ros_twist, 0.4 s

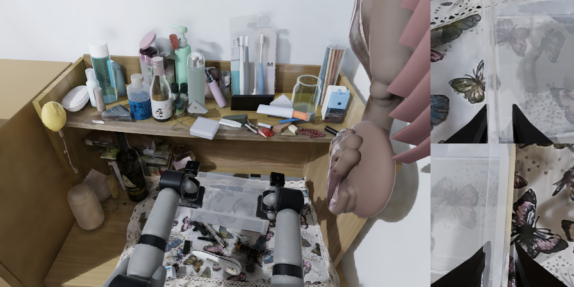R 575 -130 58, 49 6 -87, -5 -99 -10, 20. L 599 117 58, 47 -14 -87, -15 -99 8, 20. Camera 29 19 803, 76 4 -65, 7 -100 2

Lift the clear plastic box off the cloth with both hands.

right_twist: {linear: {x: 0.003, y: -0.001, z: 0.004}, angular: {x: 0.00, y: -0.01, z: 0.00}}
right_gripper: {position: 0.006}
left_twist: {linear: {x: 0.001, y: 0.001, z: 0.001}, angular: {x: 0.00, y: 0.00, z: 0.00}}
left_gripper: {position: 0.006}
